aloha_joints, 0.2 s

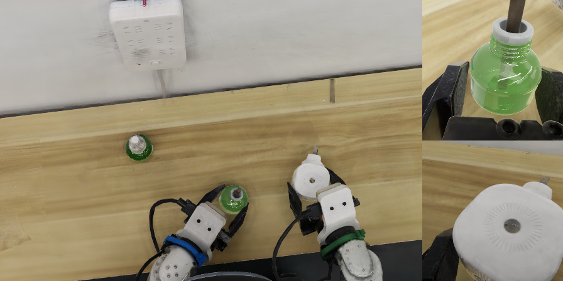R joints 2 -19 12 16 15 -11 10, 257 -156 50, 86 28 -42, 30 -95 -1, 61. L joints -9 3 -26 32 7 -17 -9, 238 -31 36, 69 -61 -40, -67 -75 -2, 43. Camera 105 13 1043, 23 -1 -97, -6 -100 0
[-0.158, 0.057, -0.445, 0.564, 0.129, -0.300, -0.157, 0.52, 0.033, -0.324, 0.207, 0.280, 0.259, -0.199, 0.182, 0.75]

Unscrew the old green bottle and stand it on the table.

[-0.153, 0.039, -0.460, 0.589, 0.140, -0.324, -0.145, 0.00, 0.030, -0.298, 0.201, 0.356, 0.243, -0.254, 0.165, 0.25]
